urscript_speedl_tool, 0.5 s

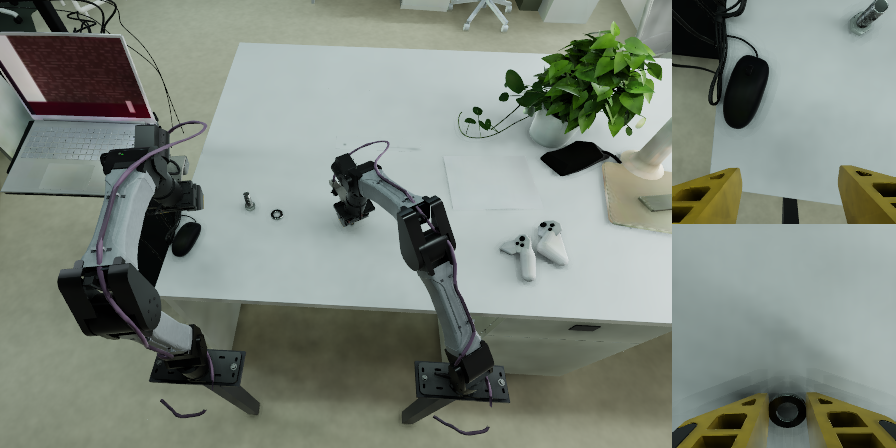R 53 921 623, -7 99 14, 88 0 47, 18. L -354 711 519, -4 94 32, 99 0 12, 50. Camera 935, 1 83 55, 100 -1 0

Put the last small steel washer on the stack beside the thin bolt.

speedl(in_tool([0.009, -0.001, -0.014, -0.01, 0.04, 0.00]), a=5) # right
rq_move(219) # right
speedl(in_tool([0.000, 0.000, 0.000, 0.00, 0.00, 0.00]), a=5) # left
rq_move(118) # left
